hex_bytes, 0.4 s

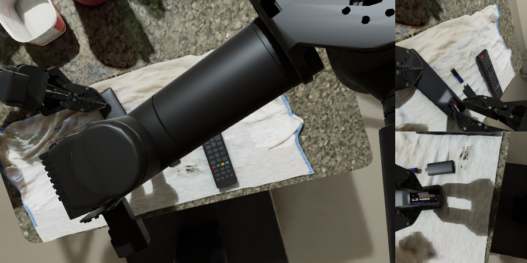R -131 663 -74, 7 100 1, -91 7 -41, 23. L -194 687 31, 75 63 -18, -25 2 -97, 2. Camera 717, 0 100 -4, 100 0 0

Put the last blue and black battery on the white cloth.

7DB7E383D7307D26A2CCC800800800800800800FB3
